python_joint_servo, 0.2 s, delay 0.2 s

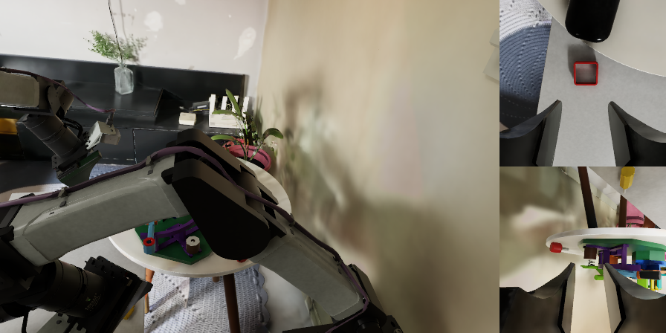R joints 84 138 112 -89 23 -49, 125 30 62, 34 -41 -84, 68 73 -8, 30. L joints -11 134 107 -50 26 62, 472 171 25, 13 -47 -87, -97 -24 -1, 51. Camera -269 -20 560, 80 -24 -55, -21 -97 11
right.servo_j([1.470, 2.403, 1.958, -1.551, 0.394, -0.854])
right.gripper.move(0.030)
left.servo_j([-0.191, 2.334, 1.875, -0.872, 0.456, 1.086])
left.gripper.move(0.051)

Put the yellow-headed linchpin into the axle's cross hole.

right.servo_j([1.502, 2.461, 1.914, -1.308, 0.444, -0.938])
right.gripper.move(0.031)
left.gripper.move(0.052)
